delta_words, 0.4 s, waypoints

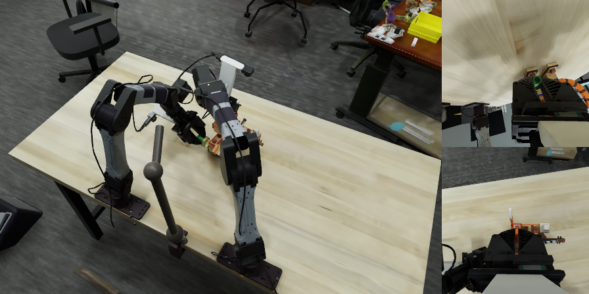R 44 852 884, 43 69 58, 80 0 -60, 5. L -78 1014 864, 54 83 -12, 59 -26 77, 18. Camera 1064, 0 78 63, 100 0 0

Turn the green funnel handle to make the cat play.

R left 4 down 28 near 10 tipnear 6 ccw 1 close 5 L right 8 up 20 away 12 ccw 1 tipleft 1 close 6
